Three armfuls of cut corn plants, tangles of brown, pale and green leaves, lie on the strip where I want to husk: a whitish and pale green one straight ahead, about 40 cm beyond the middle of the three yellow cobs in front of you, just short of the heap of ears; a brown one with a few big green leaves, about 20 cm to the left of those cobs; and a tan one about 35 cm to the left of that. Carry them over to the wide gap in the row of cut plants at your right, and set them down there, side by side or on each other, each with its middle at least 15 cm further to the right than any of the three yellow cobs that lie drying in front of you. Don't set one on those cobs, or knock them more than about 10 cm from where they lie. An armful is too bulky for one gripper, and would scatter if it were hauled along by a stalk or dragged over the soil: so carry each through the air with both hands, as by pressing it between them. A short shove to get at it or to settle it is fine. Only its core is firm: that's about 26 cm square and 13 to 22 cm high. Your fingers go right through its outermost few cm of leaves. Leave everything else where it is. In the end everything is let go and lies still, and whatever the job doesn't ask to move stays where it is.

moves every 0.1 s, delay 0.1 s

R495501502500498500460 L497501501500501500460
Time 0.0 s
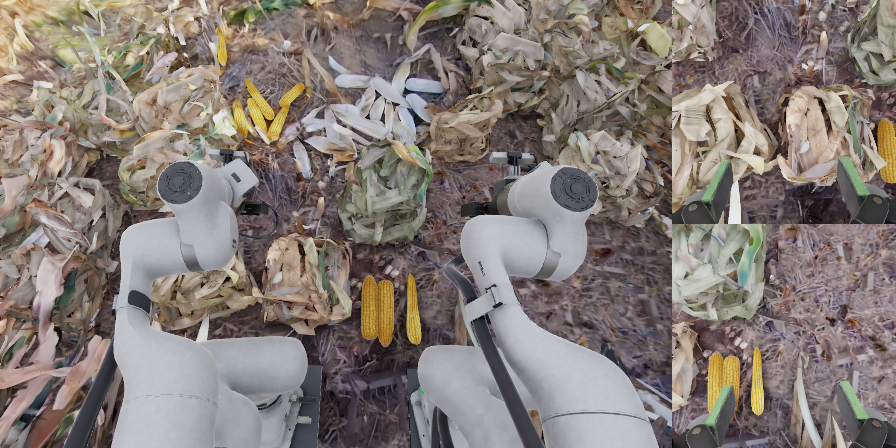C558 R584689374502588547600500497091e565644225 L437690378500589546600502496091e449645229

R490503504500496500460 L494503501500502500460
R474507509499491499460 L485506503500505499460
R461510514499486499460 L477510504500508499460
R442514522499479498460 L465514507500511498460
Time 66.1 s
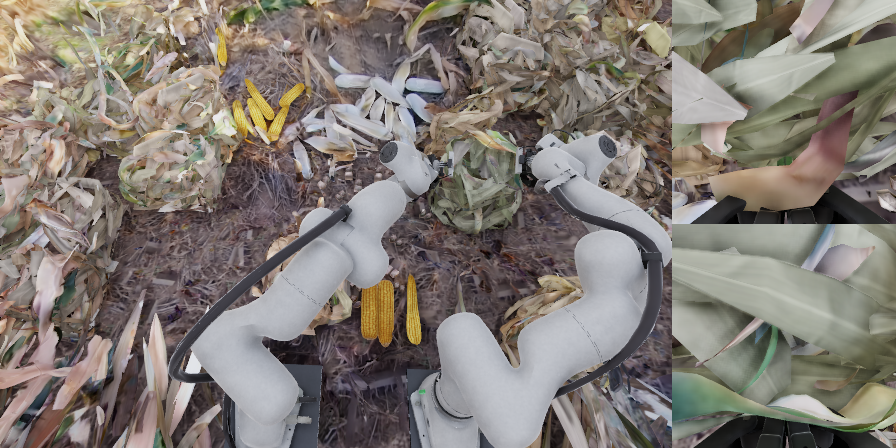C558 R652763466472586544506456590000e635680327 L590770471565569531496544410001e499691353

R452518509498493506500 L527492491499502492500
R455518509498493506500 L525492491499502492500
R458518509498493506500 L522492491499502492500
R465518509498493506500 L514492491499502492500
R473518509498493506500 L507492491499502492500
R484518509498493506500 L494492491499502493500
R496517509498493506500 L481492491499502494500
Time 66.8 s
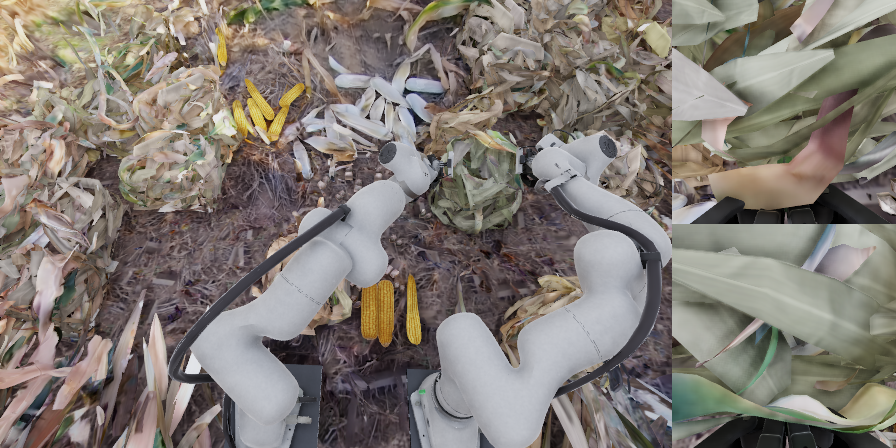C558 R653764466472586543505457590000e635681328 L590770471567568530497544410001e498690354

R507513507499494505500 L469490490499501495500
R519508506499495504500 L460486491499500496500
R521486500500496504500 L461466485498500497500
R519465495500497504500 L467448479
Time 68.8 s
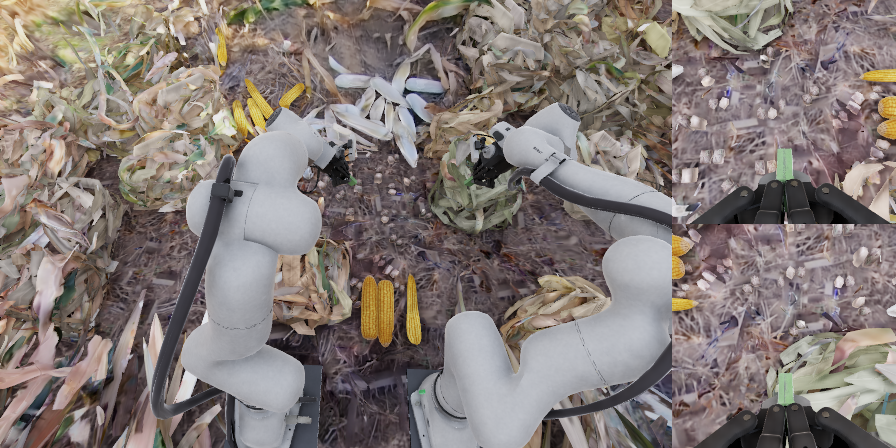C558 R592738432456589505505497600000e628651312 L502742438562578496495499400001e459633335

R427512440483501502500 L424501438484502500500
R428513440484502502500e490485493 L426502438485502500500
R430514440485502502500e492488493 L428504438485502500500
R431515440485503502500 L430505437486502500500
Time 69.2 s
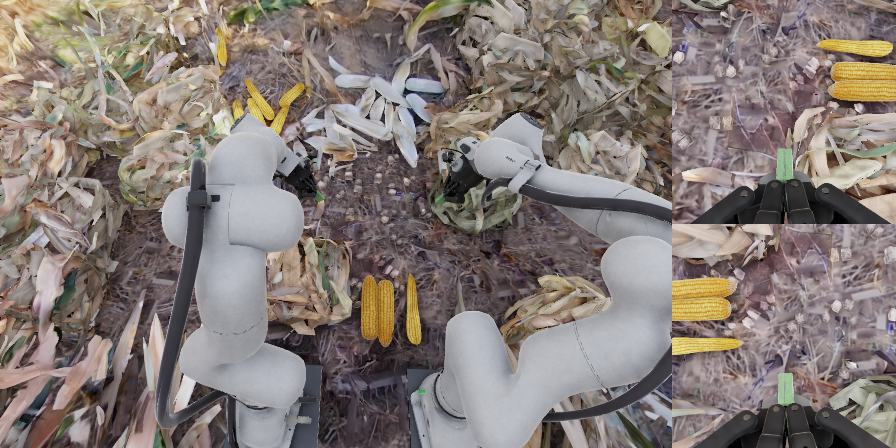C558 R568742416453588491505513599000e625647310 L476745423559579483495482402001e452630333

R431516440486503503500 L432507435487502500500e474492487
R432517440487503503500 L433508435488503499500
R433518439487503503500 L435508434488503498500
R433519439487503503500 L436508434488503498500
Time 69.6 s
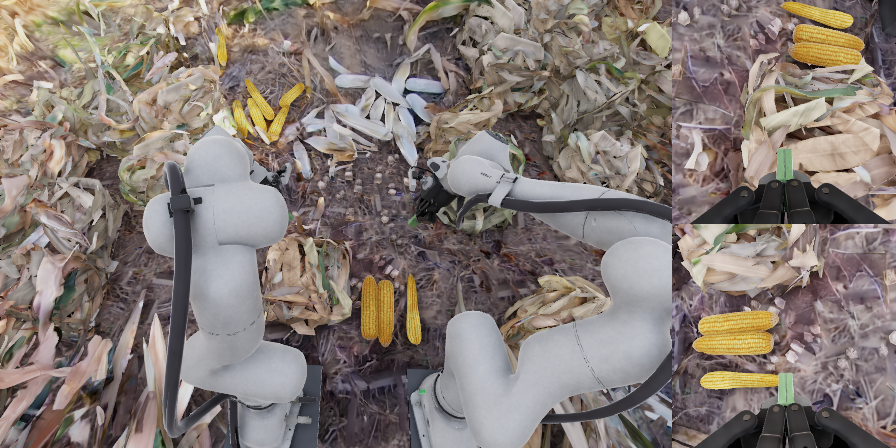C558 R546747398450584479506527596000e624645310 L452750407556578471496467406001e446630332

R433519441488503503500 L438509435489504498500
R433518443488503503500e495502515 L439511437489504498500
R440516450489503503500e495504516 L448511445491504498500
R447513457490503503500 L455510453492504497500
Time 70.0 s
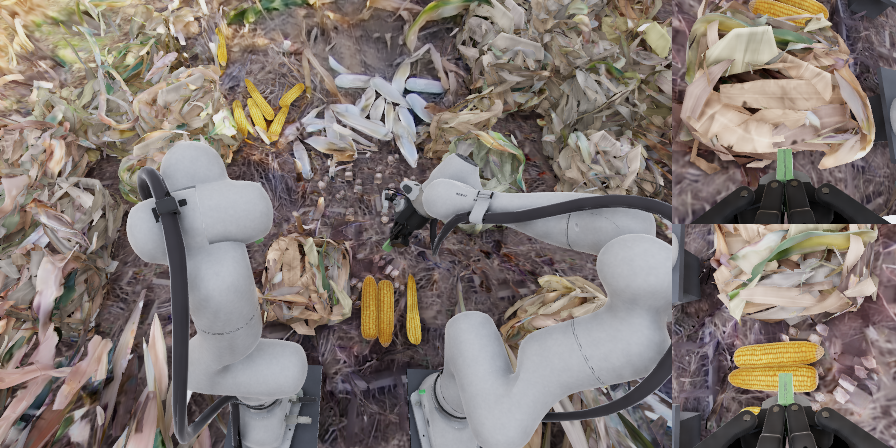C558 R527753381448580470507539592000e622645313 L430754390553575461497455411001e441630333

R461508470493503503500 L471507466494504497500
R472506481495502503500 L482504475496504496500
R483503491496502503500 L493500486498503496500
R490501498497502503500 L499497492500503496500
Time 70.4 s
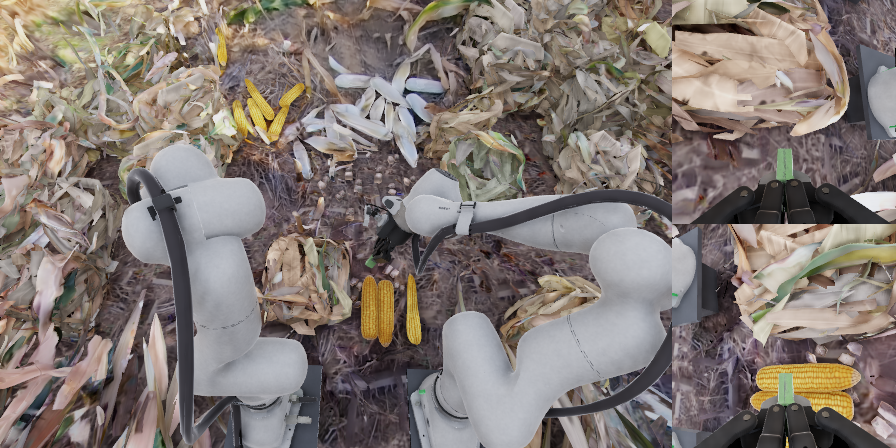C558 R517755372447578467507543590000e620645315 L421757381552573456497450414001e438632334

R493500501498501503500 L502496496501503496500
R494500502498501503500 L502495497501503496500
R494500502498501503500 L502495497501503496500
R494500502498501503500 L503495497501503496500
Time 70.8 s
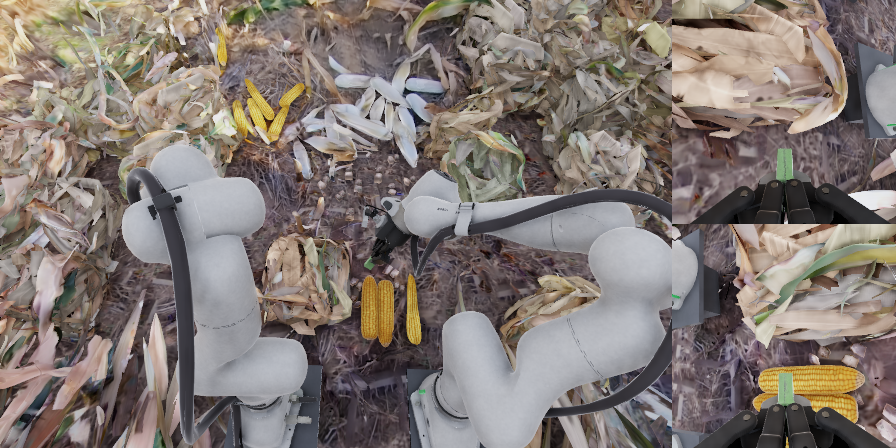C558 R517755372447578466508544589000e620645316 L421757381553572455496449414001e438632335

R494500502 L502496498501502496500
R495499503 L501497498501502497500
R496498503 L501498499
R498498503
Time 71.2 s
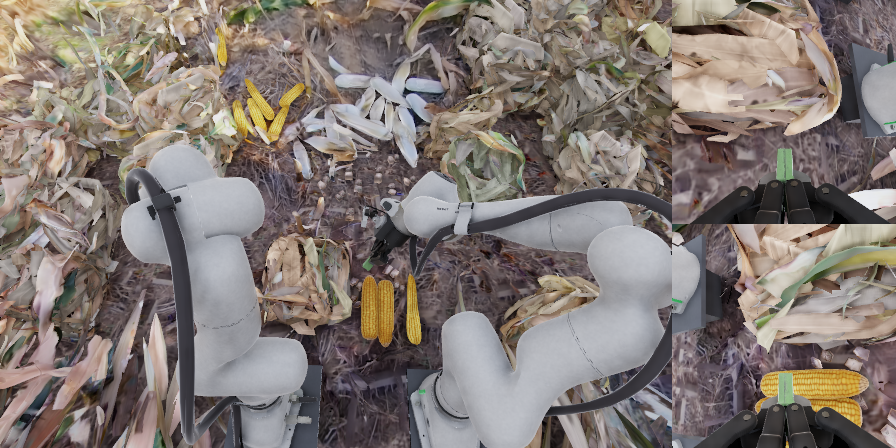C558 R516755372445576466508546589000e621646317 L421756380554571454493450414001e437632334

R500498503 L502500501
hold
hold
hold
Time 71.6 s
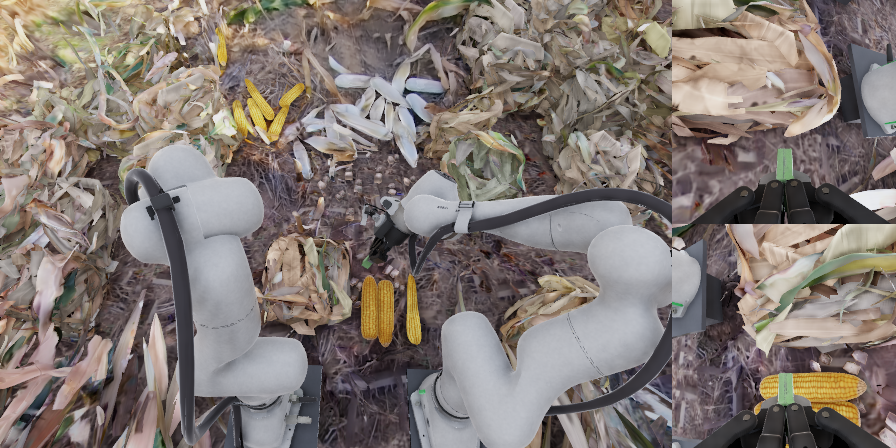C558 R515755373444576466508545589000e621647317 L422756380554571454492450414001e437632334

R501501498
R501501498
R501501498
R502501498
R502500499
R502500499
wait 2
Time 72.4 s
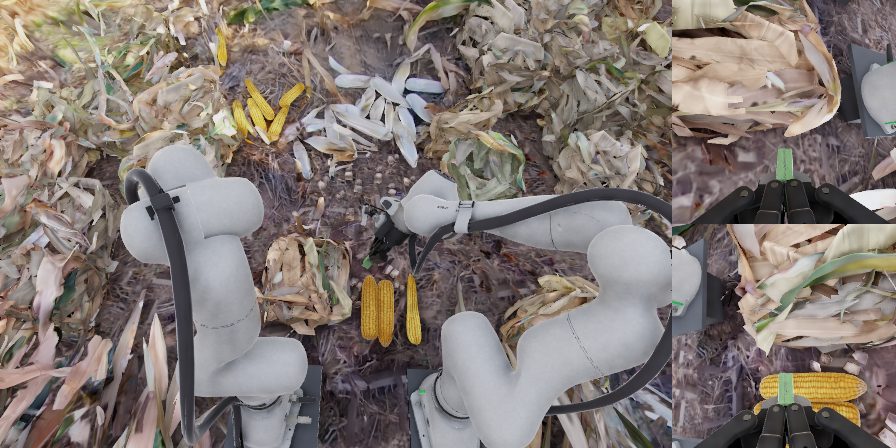C558 R515755373444576466507545589000e621647318 L422756380554571454492450414001e437632335

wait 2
R501504500 L501503500
R500509500 L502507500
R498521500 L504517500
R496533501 L506528500
R492549503 L509543500
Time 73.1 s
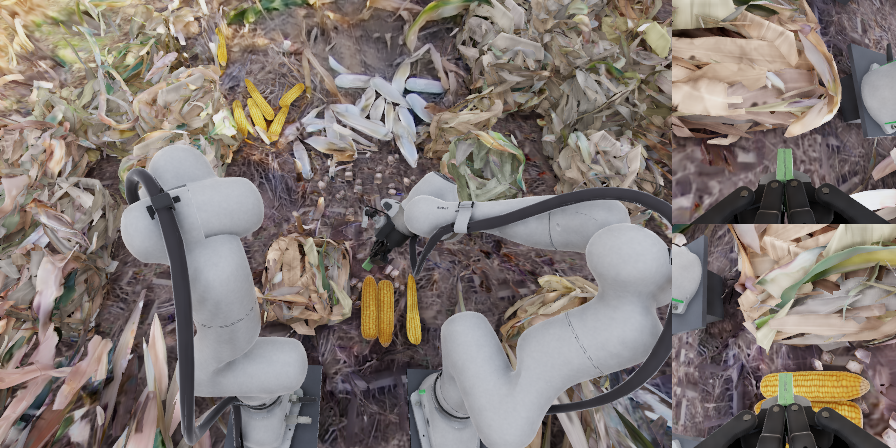C558 R516759372444575464507547588000e620648320 L422758380553571454491450414001e437633336

R490560504503501499500 L513555500
R487567504503500499500 L516562501
R484569504503500500500 L518565502
R479558504 L520556502502498499500
